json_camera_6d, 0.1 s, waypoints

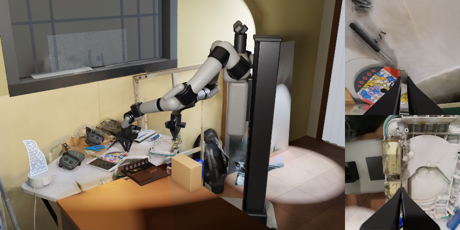R 12 128 1994, -5 99 14, -97 -8 22, 2. L -231 178 1922, -1 93 36, 90 17 -41, 9. Camera 856, 0 -94 -34
{"right": {"position": [0.012, 0.128, 1.994], "rotation": [-0.226, 0.125, -0.966, -0.973, -0.081, 0.217], "gripper": 0.002}, "left": {"position": [-0.231, 0.178, 1.922], "rotation": [0.443, -0.314, 0.840, 0.896, 0.166, -0.411], "gripper": 0.009}}

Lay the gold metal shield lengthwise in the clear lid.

{"right": {"position": [0.012, 0.111, 1.990], "rotation": [-0.229, 0.128, -0.965, -0.972, -0.081, 0.220], "gripper": 0.000}, "left": {"position": [-0.232, 0.167, 1.913], "rotation": [0.434, -0.307, 0.847, 0.901, 0.151, -0.407], "gripper": 0.000}}
